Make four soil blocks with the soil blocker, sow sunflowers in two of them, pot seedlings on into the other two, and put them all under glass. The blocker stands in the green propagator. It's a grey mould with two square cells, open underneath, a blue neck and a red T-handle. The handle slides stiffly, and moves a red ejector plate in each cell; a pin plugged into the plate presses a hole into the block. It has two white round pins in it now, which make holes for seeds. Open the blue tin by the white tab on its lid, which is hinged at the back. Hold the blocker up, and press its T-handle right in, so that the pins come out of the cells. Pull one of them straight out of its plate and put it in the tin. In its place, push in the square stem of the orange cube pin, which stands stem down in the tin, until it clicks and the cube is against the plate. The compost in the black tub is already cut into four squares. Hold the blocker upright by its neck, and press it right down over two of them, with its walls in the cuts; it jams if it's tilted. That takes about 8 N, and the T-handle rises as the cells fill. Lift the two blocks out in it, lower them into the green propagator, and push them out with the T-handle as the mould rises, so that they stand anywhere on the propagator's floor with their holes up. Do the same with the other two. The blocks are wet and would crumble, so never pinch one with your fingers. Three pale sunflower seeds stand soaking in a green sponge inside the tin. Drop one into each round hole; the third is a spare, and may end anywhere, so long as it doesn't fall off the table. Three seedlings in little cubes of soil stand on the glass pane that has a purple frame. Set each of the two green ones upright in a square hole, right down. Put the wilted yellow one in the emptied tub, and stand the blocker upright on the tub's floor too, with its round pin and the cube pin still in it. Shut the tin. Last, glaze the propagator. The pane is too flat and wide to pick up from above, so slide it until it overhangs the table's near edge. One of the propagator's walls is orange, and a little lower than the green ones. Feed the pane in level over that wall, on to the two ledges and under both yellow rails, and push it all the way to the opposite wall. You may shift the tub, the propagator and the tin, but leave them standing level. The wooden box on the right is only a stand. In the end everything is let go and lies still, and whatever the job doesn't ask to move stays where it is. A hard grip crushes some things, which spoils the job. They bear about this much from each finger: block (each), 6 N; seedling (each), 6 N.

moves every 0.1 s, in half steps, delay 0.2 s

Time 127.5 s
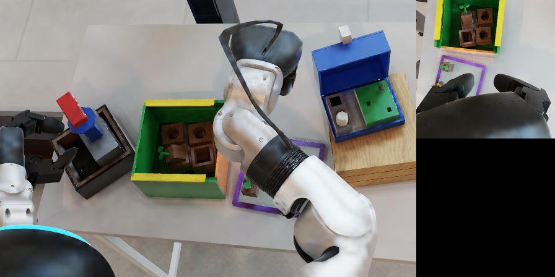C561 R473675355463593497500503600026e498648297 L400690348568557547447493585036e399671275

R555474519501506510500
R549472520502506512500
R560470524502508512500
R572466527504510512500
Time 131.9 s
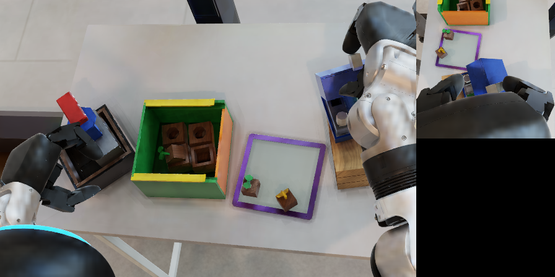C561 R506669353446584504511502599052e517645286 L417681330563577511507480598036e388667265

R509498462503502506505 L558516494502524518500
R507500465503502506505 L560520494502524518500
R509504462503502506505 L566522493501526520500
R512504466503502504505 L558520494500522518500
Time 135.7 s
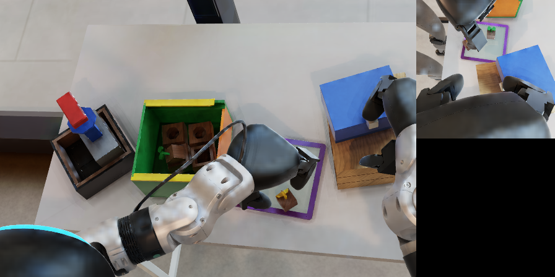C561 R511677332441581506512501599052e526651265 L480698324509598484586501551036e423663294

R492474501e503490504 L500516500e506498501
R492488499 L500520498
R494496499e500500500 L499514496e503496504
R494496501 L498518498
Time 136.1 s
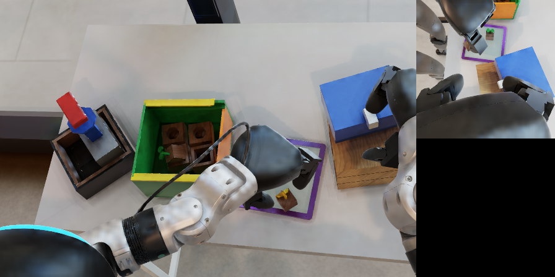C561 R511672332442581506512501599052e526649266 L481701325509598485586500551036e424663293

R494496501 L499518496
R494498499 L498516498
R494498499e500500500 L498510498e502498502
R496498501 L499512496
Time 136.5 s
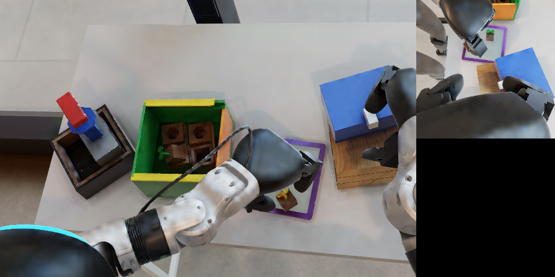C561 R511672332442581506512501599052e526649266 L481703325509598485586500552036e425663294

Re500500500 L499510496e503496504
L498514498
L496518499
Re500500500 L496516499e502500500
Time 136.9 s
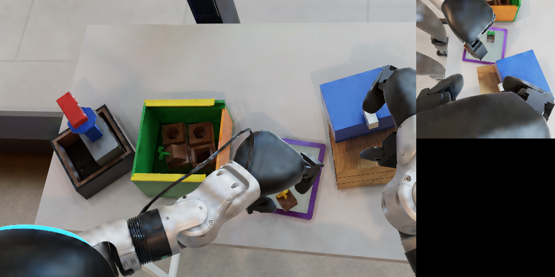C561 R510671332441581506511501599052e526649266 L481704325509598485586500551036e425663294

L498516498
L497512496
L496508501
L498504498
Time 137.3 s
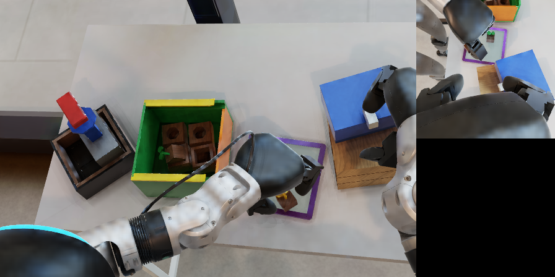C561 R511671332441581506511501599052e526649266 L481706325509598485586500551036e425663294

L498504498
L498504498
L498504498
hold
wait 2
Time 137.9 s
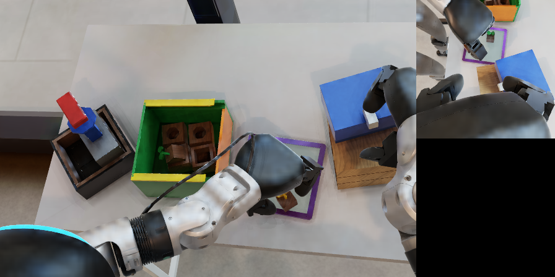C561 R511671332441581506511501599052e526649266 L481707325508598485586500551036e425663294

L500500500498500500495
L500500500498500500495
L500500500500500500495
L500498500500500500495
L500498500500500500495
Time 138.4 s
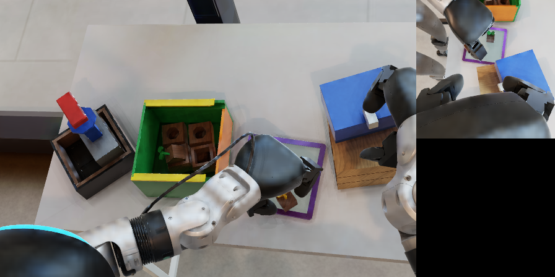C561 R511671332441581506511501599052e526649266 L481707325508598484586501551034e425663294

L502498500500500500495
L500500500500500500495
L500500500500500500495
L500500500500500500495
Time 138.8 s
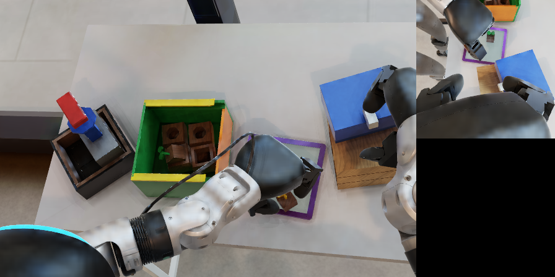C561 R511671332441581506511501599052e526649266 L481707324508598484586501551028e425663294

L500500502500500500495
L500500500500500500495
L500500500500500500495
hold
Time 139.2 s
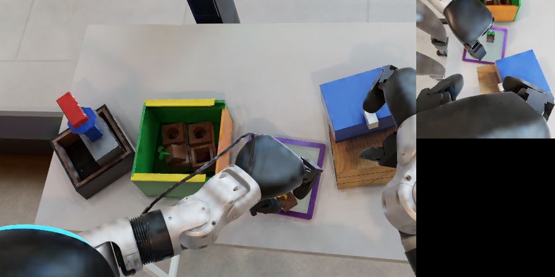C561 R511671332441581506511501599052e526649266 L481707325508598484586501551023e426663294

hold
hold
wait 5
R500500500500500500474 L498474500
R500500500500500502474 L496448501
